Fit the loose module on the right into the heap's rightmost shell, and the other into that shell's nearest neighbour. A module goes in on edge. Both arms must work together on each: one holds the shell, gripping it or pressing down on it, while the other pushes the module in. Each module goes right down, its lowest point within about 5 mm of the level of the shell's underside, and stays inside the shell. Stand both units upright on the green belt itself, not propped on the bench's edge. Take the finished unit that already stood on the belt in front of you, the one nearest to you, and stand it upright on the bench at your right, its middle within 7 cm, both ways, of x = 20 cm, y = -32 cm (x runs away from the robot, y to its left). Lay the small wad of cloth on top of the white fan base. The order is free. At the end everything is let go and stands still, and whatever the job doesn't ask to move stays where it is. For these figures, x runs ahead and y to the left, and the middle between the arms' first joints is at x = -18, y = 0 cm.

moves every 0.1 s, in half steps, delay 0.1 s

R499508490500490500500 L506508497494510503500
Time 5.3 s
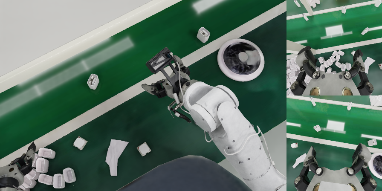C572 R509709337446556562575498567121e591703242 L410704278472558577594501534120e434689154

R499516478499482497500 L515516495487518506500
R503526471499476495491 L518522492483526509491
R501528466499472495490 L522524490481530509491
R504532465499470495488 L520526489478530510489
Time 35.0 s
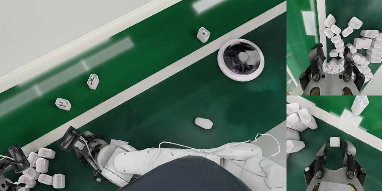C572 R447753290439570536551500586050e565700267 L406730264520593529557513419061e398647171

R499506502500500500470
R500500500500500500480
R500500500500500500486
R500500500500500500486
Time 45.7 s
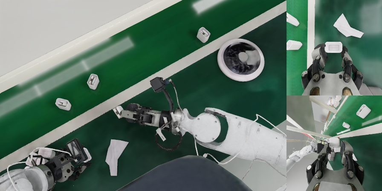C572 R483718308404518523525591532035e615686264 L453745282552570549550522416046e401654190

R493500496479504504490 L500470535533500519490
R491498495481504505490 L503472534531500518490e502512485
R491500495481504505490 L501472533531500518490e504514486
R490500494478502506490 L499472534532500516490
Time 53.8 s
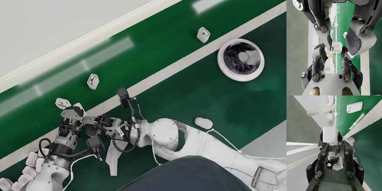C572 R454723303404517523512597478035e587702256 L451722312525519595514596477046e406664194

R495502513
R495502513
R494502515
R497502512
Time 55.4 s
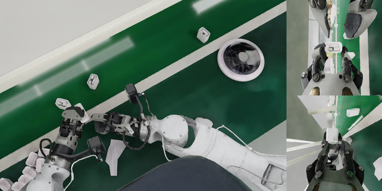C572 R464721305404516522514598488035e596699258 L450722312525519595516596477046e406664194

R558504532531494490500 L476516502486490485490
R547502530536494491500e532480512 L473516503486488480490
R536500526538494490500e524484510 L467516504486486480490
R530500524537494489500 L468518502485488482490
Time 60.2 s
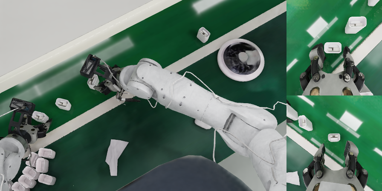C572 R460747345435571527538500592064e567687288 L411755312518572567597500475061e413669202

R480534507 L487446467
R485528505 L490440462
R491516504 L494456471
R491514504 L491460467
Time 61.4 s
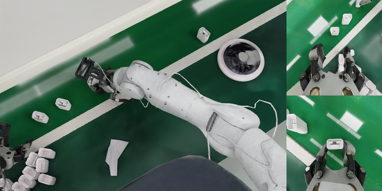C572 R455753346435571526536500593047e559685288 L405733292518572567597500475061e400656177

R505474499
R505480499
R506482497
R505482499
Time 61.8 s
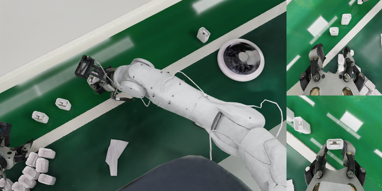C572 R456748346434571526536499593047e562686289 L405733292518572567597500475061e400656177

R505486499
R504488500
R504488500
R504488500
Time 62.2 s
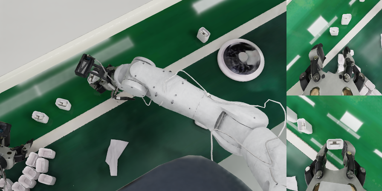C572 R456746346434571526536499593047e563685289 L405733292518572567597500475061e400656177

R504488500
R503494499
hold
hold
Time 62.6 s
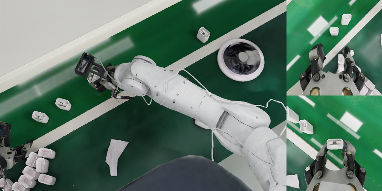C572 R457745346434571526536500593047e566686289 L405733292518572567597500475061e400656177

hold
R523500497
R541500494
R562504490500498500490
R566502486
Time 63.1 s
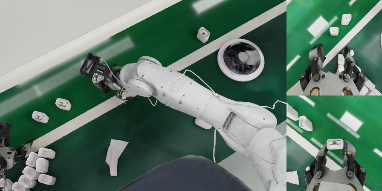C572 R465744344434570526536500593047e574686288 L405733292518572567597500475061e400656177

R573504487498496499490
R571502486
R573502487501496498490
R572502484
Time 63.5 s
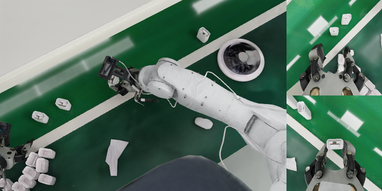C572 R480745341434571524534500594047e587686286 L405733292518572567597500475061e400656177

R571502486500496500490
R571502486
R573502487500496500490
R573502487
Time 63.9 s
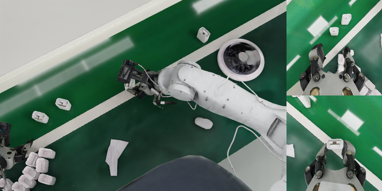C572 R492745339433571522531500595047e599683284 L405733292518572567597500475061e400656177

R573502487e560482477
R572502484500496500490e557478478
R572502484
R574504488501498498490
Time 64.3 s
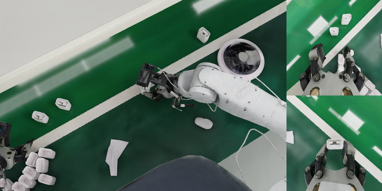C572 R506745337432570521529500596047e611678280 L405733292518572567597500475061e400656177

R573502487501496498490
R574504485
R574502485498496499490
R569504485
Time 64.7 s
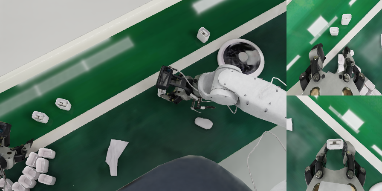C572 R520745334431570519527500596047e620670278 L405733292518572567597500475061e400656177

R546504492
R535510492
R531512490500498500490
R535516492
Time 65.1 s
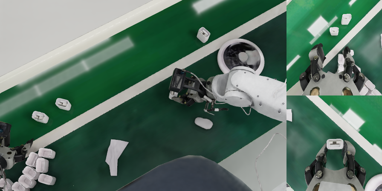C572 R529746332431570518526500597047e625663277 L405733292518572567597500475061e400656177

R530514497
R517516498
R507518500
R502518497
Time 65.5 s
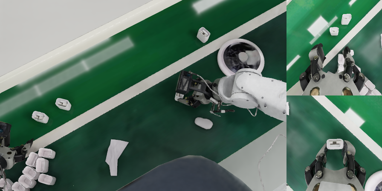C572 R532748332432571518526500597047e626662276 L405733292518572567597500475061e400656177

R500518496
R499516497
R499516497
R500514500
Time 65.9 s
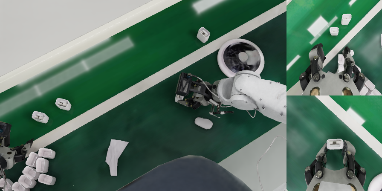C572 R533752332432571518526500597047e626664276 L405733292518572567597500475061e400656177

R500508500
hold
hold
hold
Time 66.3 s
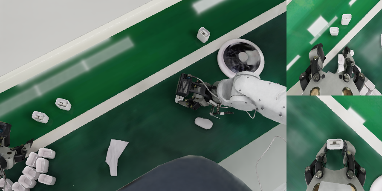C572 R533752332432571518526500597047e625665276 L405733292518572567597500475061e400656177

R497500501500498500517
R497500501500498500517
R499500502500500500514
hold
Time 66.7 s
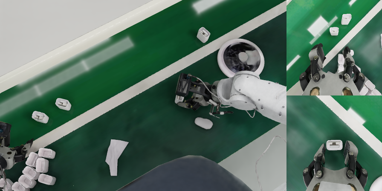C572 R532752332432571518525500597063e625665276 L405733292518572567597500475061e400656177

hold
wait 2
R512478495
R525458494
R538438490
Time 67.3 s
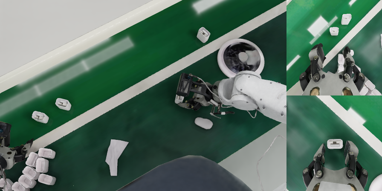C572 R534748331431571518526501597063e627659277 L405733292518572567597500475061e400656177

R544432484
R544458468499498490500
R542486453497500485500
R534506441494502483500
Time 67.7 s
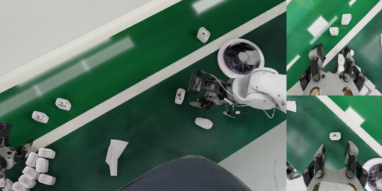C572 R542739327435574519527499596063e631642278 L405733292518572567597500475061e400656177

R533516436492504482500
R517510459494502490500
R517510463496500491500
R520510465497502489500
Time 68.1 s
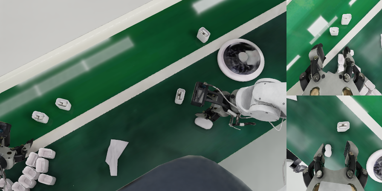C572 R547741318442580518529500596063e631633279 L405733292518572567597500475061e400656177

R520510458495502488500
R510506476497500494500
R509504480499500495500
R511506481499502495500
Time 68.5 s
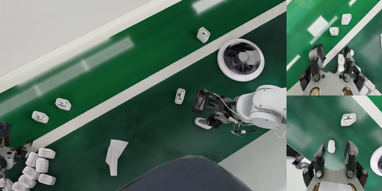C572 R550743313448583517531499595063e631630280 L405733292518572567597500475061e400656177

R510506478497500494500
R508504482
R506502485498502496500
R507504483
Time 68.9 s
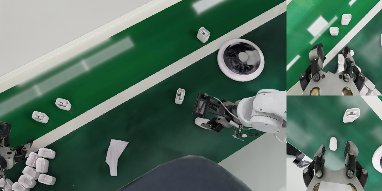C572 R552743310450585517531500595063e631629280 L405733292518572567597500475061e400656177

R506504485499500495500
R508504486
R502500492
R503500495
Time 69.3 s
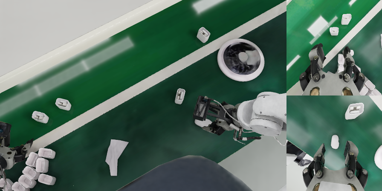C572 R553744308452586516532500595063e630628280 L405733292518572567597500475061e400656177

R502500497
R501502498
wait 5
R497516501500496500500
R496532502500492500500
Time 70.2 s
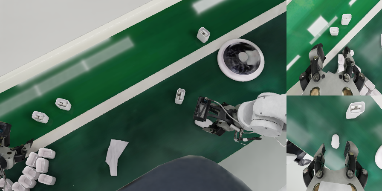C572 R553745308452586515530500595063e631630280 L405733292518572567597500475061e400656177

R498542503500492500500
R498544503500494500500
R499540502
R499536502
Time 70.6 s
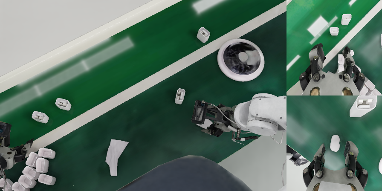C572 R553754308452587513525499597063e632639278 L405733292518572567597500475061e400656177

R499520502500500500460
R498506499500500500460
R500500500500500500462
R500500500499500502481
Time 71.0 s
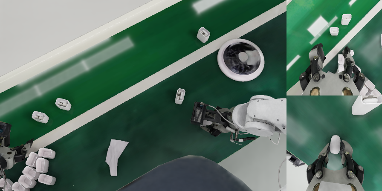C572 R552756308452587513525500597031e632643277 L405733292518572567597500475061e400656177

R500500500499500502483
R500500500500500500483
R500500500500500500483
R498482499
R498462499
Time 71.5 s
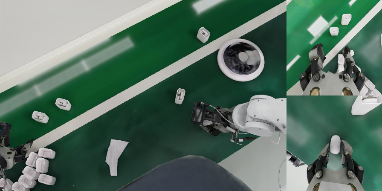C572 R552754308451586513526500597031e632639278 L405733292518572567597500475061e400656177

R500444500
R501436503
R501460503
R499486502
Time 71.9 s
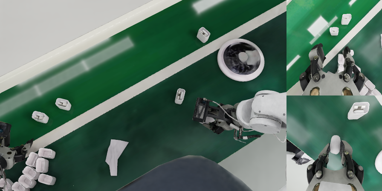C572 R553745308451586513525500597031e631631280 L405733292518572567597500475061e400656177

hold
hold
hold
R515494511
R532488521500502500490
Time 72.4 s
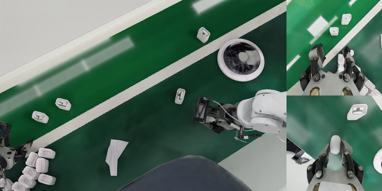C572 R554744309451586513525500597031e630627280 L405733292518572567597500475061e400656177

R550486534501504498490
R557482538501506498490
R560482540
R560482540501504498490
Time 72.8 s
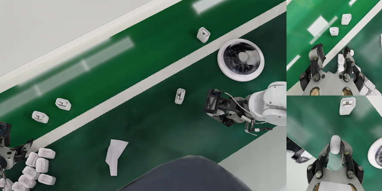C572 R564740316451586514528501596031e629619280 L405733292518572567597500475061e400656177

R559484542501506498490
R560484544501506498490
R554488550501506498490
R551492555501506498490
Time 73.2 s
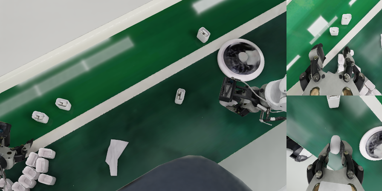C572 R575738324452587515532501595031e628616280 L405733292518572567597500475061e400656177

R545496559501506498490
R540500563503508499490
R534502564502508501490
R534504564502508501490
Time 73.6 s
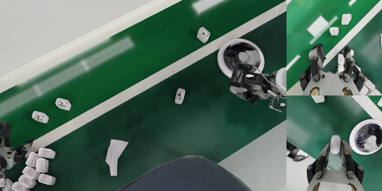C572 R582738334453587517536501593031e629619280 L405733292518572567597500475061e400656177

R533504566502508501490
R535506562500506500490
R535506562500506500490
R534506564502508501490
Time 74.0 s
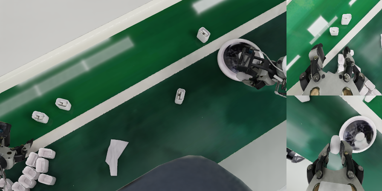C572 R589739346454587519539501592031e630629280 L405733292518572567597500475061e400656177

R533504566502508501490
R532502568502508501490
R530500568503510502490
R530500568505510503490
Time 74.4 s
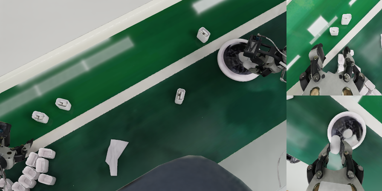C572 R596741358456587521544501590031e630643279 L405733292518572567597500475061e400656177

R530504568503510502490
R525504564502510504490
R510498546504506505490
R507510532
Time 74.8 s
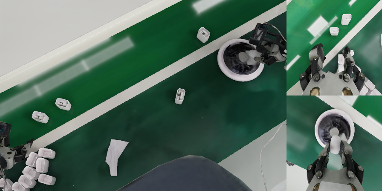C572 R602742368457587524548500588031e625657281 L405733292518572567597500475061e400656177

R506522522501502503490
R503526515
R505516512
R504516505
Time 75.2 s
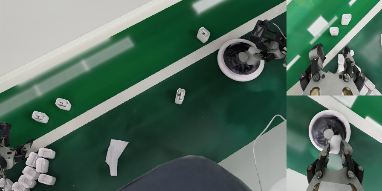C572 R603747372456586525549500587031e621660285 L405733292518572567597500475061e400656177

R501516503
R498516499
R498514499
R500514500
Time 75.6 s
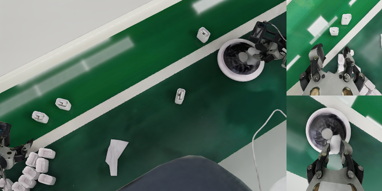C572 R603749372456586525549500587031e619661286 L405733292518572567597500475061e400656177

R500514500
R500512500
R498506499
hold
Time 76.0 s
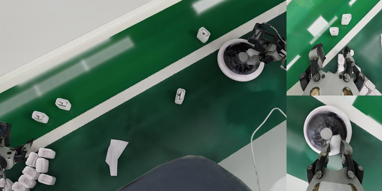C572 R603751372456586525549500587031e618661287 L405733292518572567597500475061e400656177

hold
hold
hold
R503502499498502499522
R502502501500502500522
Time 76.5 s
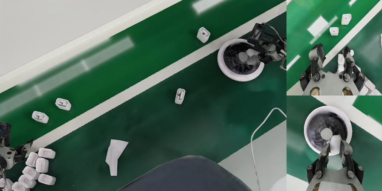C572 R603751371456587524549500587034e617661287 L405733292518572567597500475061e400656177

R499500502500500500518
hold
hold
hold
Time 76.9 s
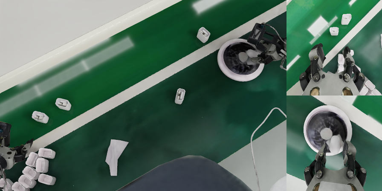C572 R603751372456587524549500587052e618661287 L405733292518572567597500475061e400656177

hold
R500482500
R500464500
R504446500
R503438499
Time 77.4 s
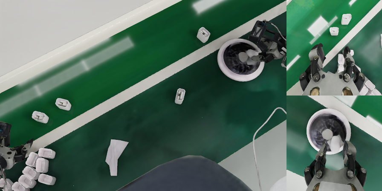C572 R603744372456586524549501587052e621657286 L405733292518572567597500475061e400656177

R503434499
R503436499
R503462499
R502488501
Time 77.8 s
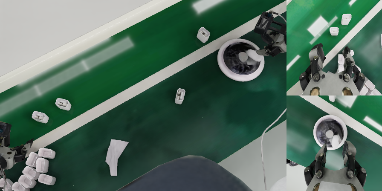C572 R603734372456586524549500587052e625651284 L405733292518572567597500475061e400656177

hold
hold
hold
hold
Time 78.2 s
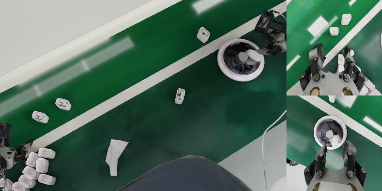C572 R603734372456587524549500587052e626651284 L405733292518572567597500475061e400656177

hold
hold
hold
hold
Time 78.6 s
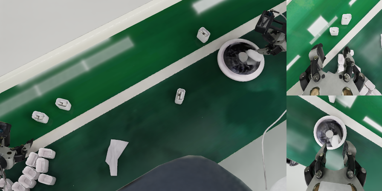C572 R603734372456587524549500587052e626651284 L405733292518572567597500475061e400656177

hold
hold
hold
hold
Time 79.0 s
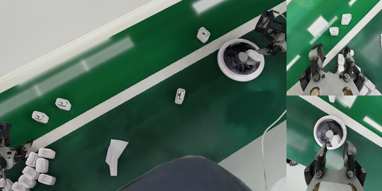C572 R603734372456587524549500587052e626651284 L405733292518572567597500475061e400656177

done
